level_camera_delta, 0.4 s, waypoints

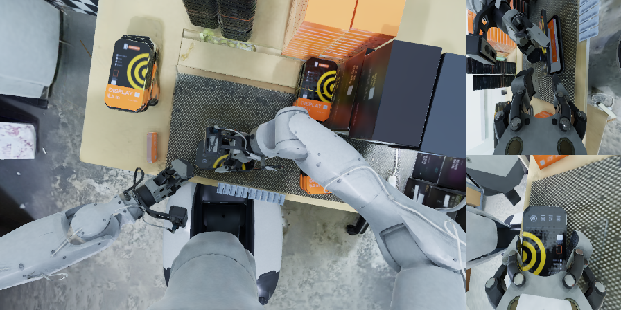R -41 683 -75, -72 64 -27, 3 42 91, 92. L -121 641 -116, 76 49 42, -11 74 -66, 33. Camera 717, 0 99 -11, 100 0 0

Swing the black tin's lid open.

R500500500500500500482 L507507503500498497501
